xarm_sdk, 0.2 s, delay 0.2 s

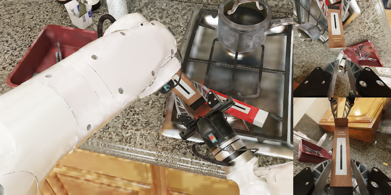R 534 -31 145, 78 56 26, 37 -76 53, 46. L 537 65 269, 69 11 -72, -50 78 -37, 17. Camera -13 -19 839, 60 9 -79, 6 -100 -7
right.set_servo_cartesian([533.8, -31.1, 145.2, 63.6, -53.9, 147.6])
right.set_gripper_position(447)
left.set_servo_cartesian([537.4, 65.3, 268.7, -153.0, 36.3, -130.5])
left.set_gripper_position(164)

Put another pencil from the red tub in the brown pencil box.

right.set_servo_cartesian([534.0, -31.4, 145.3, 63.6, -53.9, 147.6])
right.set_gripper_position(305)
left.set_servo_cartesian([546.9, 92.4, 256.8, -164.2, 39.6, -152.5])
left.set_gripper_position(172)
